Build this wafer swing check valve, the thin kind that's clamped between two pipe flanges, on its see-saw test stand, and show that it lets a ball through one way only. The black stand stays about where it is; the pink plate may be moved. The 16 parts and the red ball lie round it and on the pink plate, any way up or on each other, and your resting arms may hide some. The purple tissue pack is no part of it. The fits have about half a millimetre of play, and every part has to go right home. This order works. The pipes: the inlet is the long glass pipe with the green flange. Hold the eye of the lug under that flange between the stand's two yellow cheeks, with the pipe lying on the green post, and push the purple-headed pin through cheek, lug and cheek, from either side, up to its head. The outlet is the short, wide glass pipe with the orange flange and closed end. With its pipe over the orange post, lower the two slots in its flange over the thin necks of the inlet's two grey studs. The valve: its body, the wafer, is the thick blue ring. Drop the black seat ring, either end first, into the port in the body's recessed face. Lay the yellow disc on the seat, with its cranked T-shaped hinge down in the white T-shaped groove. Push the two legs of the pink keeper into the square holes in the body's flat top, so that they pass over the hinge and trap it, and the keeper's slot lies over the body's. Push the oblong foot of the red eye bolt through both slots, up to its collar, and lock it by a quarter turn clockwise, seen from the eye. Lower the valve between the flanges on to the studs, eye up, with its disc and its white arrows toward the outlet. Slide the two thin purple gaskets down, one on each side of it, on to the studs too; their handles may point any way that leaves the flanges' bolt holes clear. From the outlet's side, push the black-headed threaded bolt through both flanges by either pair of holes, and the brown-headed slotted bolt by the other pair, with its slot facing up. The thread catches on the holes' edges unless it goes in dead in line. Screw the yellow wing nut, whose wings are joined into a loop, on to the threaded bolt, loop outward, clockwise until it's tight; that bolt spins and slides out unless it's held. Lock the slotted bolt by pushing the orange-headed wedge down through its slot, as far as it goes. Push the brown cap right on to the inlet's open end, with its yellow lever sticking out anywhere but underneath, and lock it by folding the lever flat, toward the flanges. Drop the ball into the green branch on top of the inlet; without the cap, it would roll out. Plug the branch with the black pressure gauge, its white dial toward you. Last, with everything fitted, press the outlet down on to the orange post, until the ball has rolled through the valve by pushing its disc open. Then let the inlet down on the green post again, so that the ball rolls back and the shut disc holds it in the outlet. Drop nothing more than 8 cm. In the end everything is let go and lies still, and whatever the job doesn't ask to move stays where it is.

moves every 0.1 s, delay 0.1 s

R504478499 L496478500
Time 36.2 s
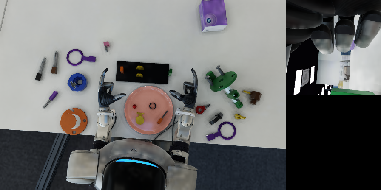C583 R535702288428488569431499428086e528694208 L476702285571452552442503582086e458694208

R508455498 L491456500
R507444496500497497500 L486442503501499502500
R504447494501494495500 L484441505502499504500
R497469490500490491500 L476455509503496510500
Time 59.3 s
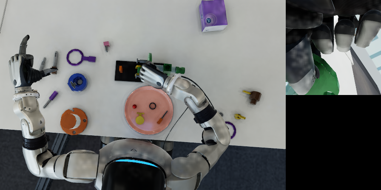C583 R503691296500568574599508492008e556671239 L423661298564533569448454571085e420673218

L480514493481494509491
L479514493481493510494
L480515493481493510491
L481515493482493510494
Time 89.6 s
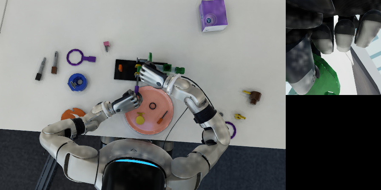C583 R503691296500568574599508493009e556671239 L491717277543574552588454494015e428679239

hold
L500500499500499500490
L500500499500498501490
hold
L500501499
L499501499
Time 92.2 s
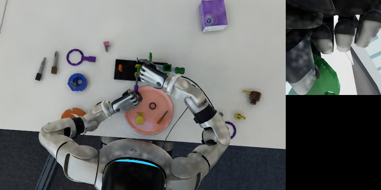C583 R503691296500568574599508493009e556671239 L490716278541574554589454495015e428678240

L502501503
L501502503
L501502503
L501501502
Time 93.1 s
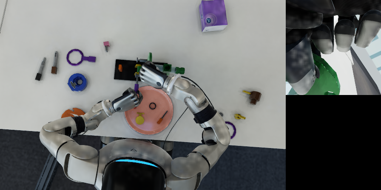C583 R503691296500568574599508493009e556671239 L491716279541574554589454495015e429678241

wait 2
L500501501500500501490
L500501502501500501490
L500501503
L500501504
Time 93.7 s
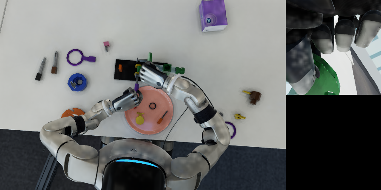C583 R503691296500568574599508493009e556671239 L491716279541574554589455495015e429678241

L500500505
L499499506
L499498506
L498497506
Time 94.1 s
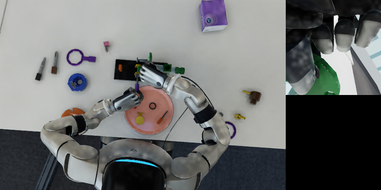C583 R503691296500568574599508493009e556671239 L492717279541575552589455494015e429678241

L498497506
L498496506
L498496506
L498497505
L498497505
L498497505
L498497504
L499497504
L499497504
L499497503
L499498503
L499498503
L499498502
L499498502
L499498502
L499498502
L499498502
L499498502
L499498502
L499499502
L499498502
L499499502
L498498499501501501490
L497498497502503501490
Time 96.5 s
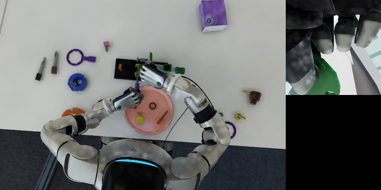C583 R504691296501568574599508492009e556671239 L491717280541574553589455494015e429678241

L498498497502503501490
L500500497
L501501497
L501501497
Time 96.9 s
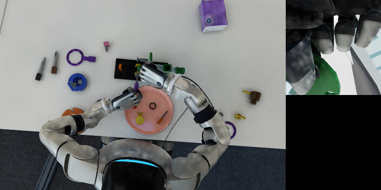C583 R504691296500568574599508492009e556671239 L491716280541574554589455492015e429677241

L501501497
L501501497
L501501497
L501501498
L501501498
L501501498
L501501498
L501501498
L501501498
L501501498
L501501498
L500501498
hold
L501501498
L502502498501500501490
L501501499
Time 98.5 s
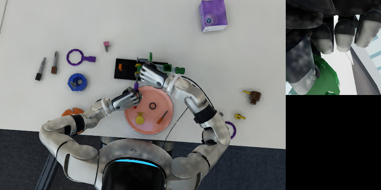C583 R504691296500568574599508492009e556671239 L490716280541573554589456492015e429677242

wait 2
L501500500
L502500500
L502501500
L501501501
L500501501
L500500502
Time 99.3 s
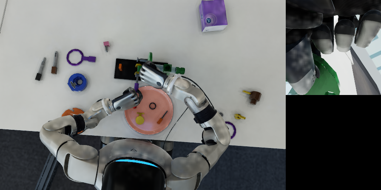C583 R504691296500568574599508492009e556671239 L491717280540573555590457491015e429678242

L501499502
L501499503
L501500504
L501500504
L501500505
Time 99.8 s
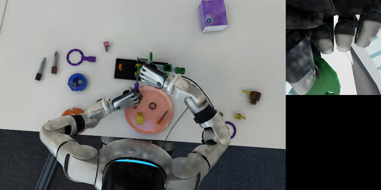C583 R504691296501567574599508492009e556671239 L491717280541573555590457490015e429678242

L501499505
L501499505
L501498505
L501498505
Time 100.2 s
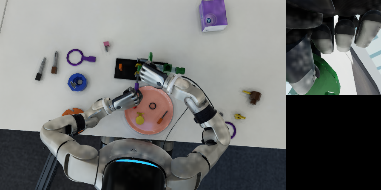C583 R504691296501567574599508492009e556671239 L491717280541574554590457490015e429678242

L501498505
L500498504
L500498504
L500497504
L500497504
L500497504
L500497504
L500497504
L500497504
L500497504
L500497504
L500497502
L499497500501500499490
L499497498
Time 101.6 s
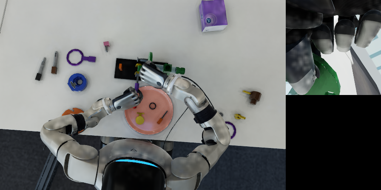C583 R504691296501567574599508492009e556671239 L491717280541574554590457490015e429678242

L499497496501501499490
L499498496
L500498497
L500498498
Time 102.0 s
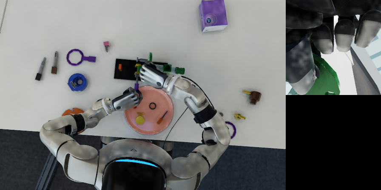C583 R503691296500568574599508493009e556671239 L491717280541574553590457491015e429677242

L500498498
L500498498
L500498498
L500498498
L501499498
L501499498
L501500498
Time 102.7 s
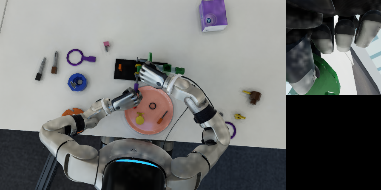C583 R503691296500568574599508493009e556671239 L490717280541573554590457490015e429677242

L501500498
L502500498
L501500498
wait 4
L502501499501501501490
L502501498
L502501499
L501501500
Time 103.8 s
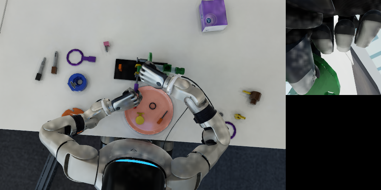C583 R503691296500568574599508493009e556671239 L490717279541573555590458490015e429677241

L501500500
L500499500
L501498501
L502498501
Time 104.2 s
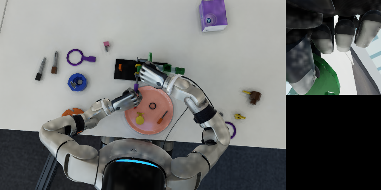C583 R503691296500568574599508493009e556671239 L490717279541573555590458489015e429677241

L503499501
L503499501
L502500502
L502501502
L501501502
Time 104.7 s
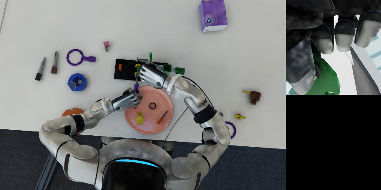C583 R504691296500568574599508493008e556671239 L491717279541573555590458489015e429677242

L499501502
L499500502e501497506
L500499502e501496506
L500499502
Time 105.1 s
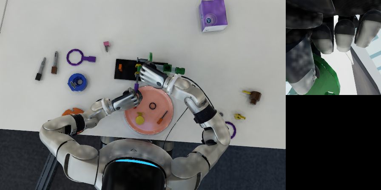C583 R504691296501568574599508492008e556671239 L491717280541573555590458489015e429677242

L500498502
L501498503
L501499504
L501499505
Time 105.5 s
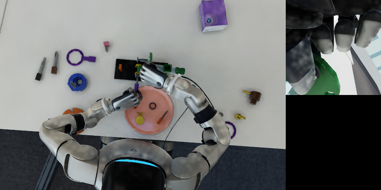C583 R504691296501568574599508492008e556671239 L491717280541573554590458489015e429677243

L501500506
L501500505
L500500505
L500499505
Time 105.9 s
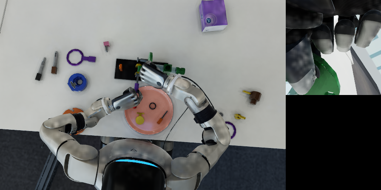C583 R504691296501568574599507492008e556671239 L491717280542573554590458488015e429677243

L500499505
L500499505
L499499504
L499500504
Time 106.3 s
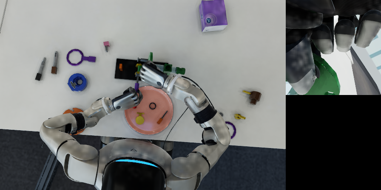C583 R504691297501567574599507492008e556671239 L491717280542573554590458488015e429677244

L499499503
L499499503
L499499503
L499499503
L499499503
L499499503
L499499503
L499499503
L499499503
L499499503
L500499501
L500499499502500501490
L500499497
L501499495
L501498496
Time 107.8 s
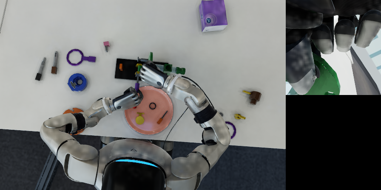C583 R504691296501567574599507492008e556671239 L491717280541574554590459488015e430677244

L501498496
L500499497
L500499497
L500499497
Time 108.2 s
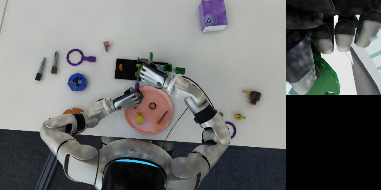C583 R504691296501568574599508492008e556671239 L491717280540574555591459489015e430677243

L500499497
L500499497
L501499498
L501499498
L501499498
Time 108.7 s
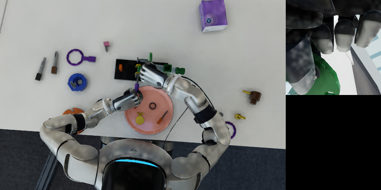C583 R504691296500568574599508493008e556671239 L491717280540573555591459489015e429677243

L501499498
L501499499
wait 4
L502500499500501500490
L502500499501501500490
L501501499
hold
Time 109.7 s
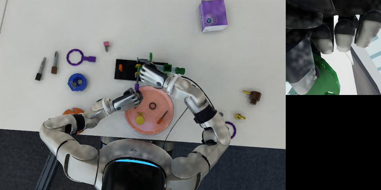C583 R504691296500568574599508493008e556671239 L491717279540573556590459488015e429677243

L499501500
hold
L499499501
hold
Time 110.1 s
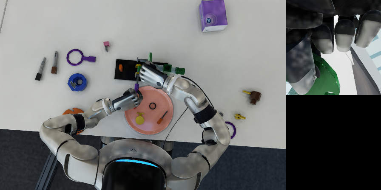C583 R503691296500568574599508493008e556671239 L491717279541572556590459487015e429677243

L501498501
L501498501
L502498501
L503498501
L502500502
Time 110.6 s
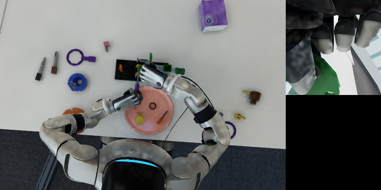C583 R504692296500568574599507493008e556671239 L491717279541573555590459487015e429677243

L502501502
L501501502
L500502503e502499505
L498502503e502498505
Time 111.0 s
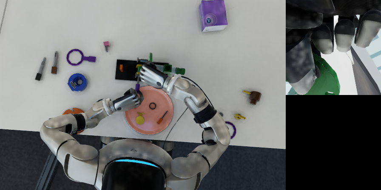C583 R504692296501568574599507492008e556671239 L492717279541572556590459486015e430677244

L497502503
L497501502
L496500503
L497499503
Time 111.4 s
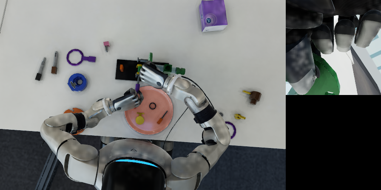C583 R504692296501568574599507492008e556671239 L492717279542572556590459486015e430676244

L498498503
L499498503
L499499504
L499499505
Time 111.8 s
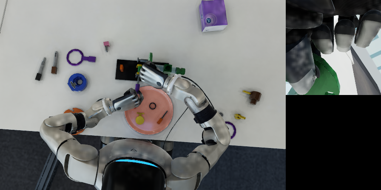C583 R504692296501568574599507492008e556671239 L492716279542572555590459486015e430676245

L499500506
L500500506
L499501507
L499501507
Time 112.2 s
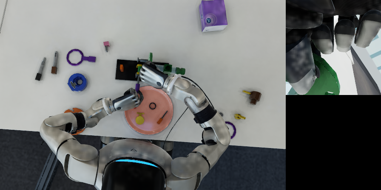C583 R504692296501568574599507492008e556671239 L492716279542572555590459485015e430676245

L498501506
L498501506
L498500506
L498500506
L498500506
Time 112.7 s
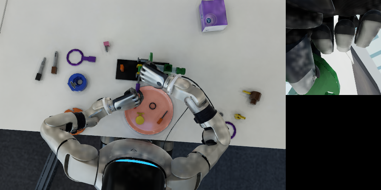C583 R504692296501568574599507492008e556671239 L492716280542572555590459485015e430676245

L498501505
L497501505
L497500505
L497500505
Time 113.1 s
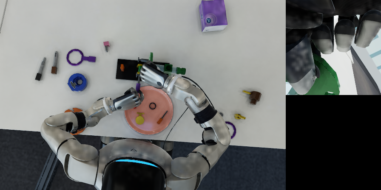C583 R504692296501568574599507492008e556671239 L492717280542572555590458485015e430676245

L498500504
L498500504
L498500504
L498500504
L498500504
L498500504
L499500502
L500500500501499501490
L501500498
L501500496
L501500496
L501500496
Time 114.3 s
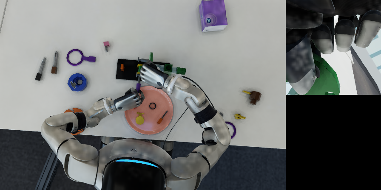C583 R504692296501568574599507492008e556671239 L493717280541572556590460486015e430676245

L500500497
L500500497
L500500497
L500500497
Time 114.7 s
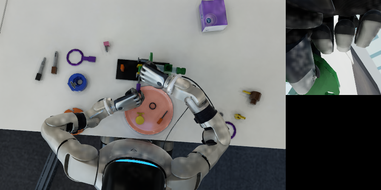C583 R504692296501568574599507492008e556671239 L493717280541572556590460486015e430677245

L501500498
L501500498
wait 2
L501501498501501499490
L502501498
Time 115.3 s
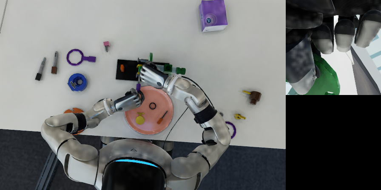C583 R504692296501568574599507493008e556671239 L493717279541572556590460486015e430677245

L500502500
L500502501
L499502501
L498501501
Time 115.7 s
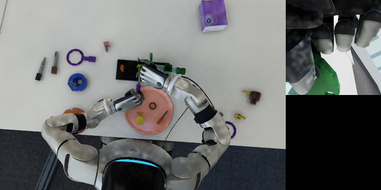C583 R504692296501568574599507493008e556671239 L492717279542571557590459485015e430677244

L498500501
L498499501
L499498501
L500498502
